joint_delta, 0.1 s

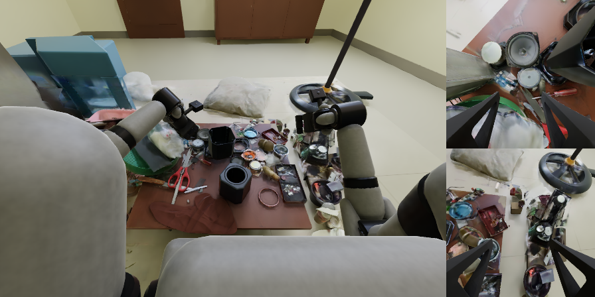R joints -4 17 6 -129 7 80 -2, 594 -276 179, 74 -11 -66, 1 -98 18, 89. L joints -35 35 -30 -93 10 63 -38, 619 202 105, 37 -21 -91, -67 -73 -11, 65. Torso joints 22. Base. Camera 66 62 578, 70 0 -72, 0 -100 1

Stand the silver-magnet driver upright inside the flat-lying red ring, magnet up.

L462483457569464460434501 B500500500
